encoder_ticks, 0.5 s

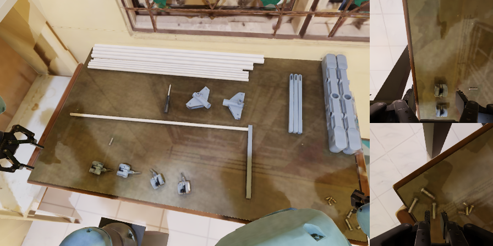R joints 28 -108 148 -131 -91 -28, 242 -449 56, 0 0 -100, 54 84 0, 18. L joints 135 -93 115 -94 -107 139, 215 562 171, 0 -42 -91, 100 -2 1, 65. Camera 102 -15 811, 42 17 -89, 19 -98 -9
2367,821,3737,554,1017,1725,18,3580,995,3360,975,827,3635,65

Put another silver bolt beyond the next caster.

2365,868,3762,482,1018,1717,18,3580,995,3360,975,827,3635,66
